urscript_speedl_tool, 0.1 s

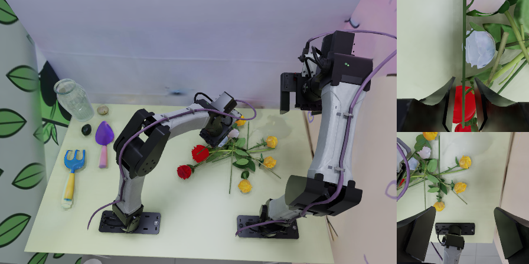R 289 569 419, 1 89 46, 100 1 -4, 87. L 58 831 451, 23 95 22, 69 0 -72, 26. Camera 870, 0 86 52, 100 0 0

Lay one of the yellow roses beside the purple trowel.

speedl(in_tool([0.000, 0.000, 0.000, 0.00, 0.00, 0.00]), a=5) # right
rq_move(0) # right
speedl(in_tool([-0.006, 0.000, 0.002, 0.00, 0.00, 0.00]), a=5) # left
rq_move(180) # left
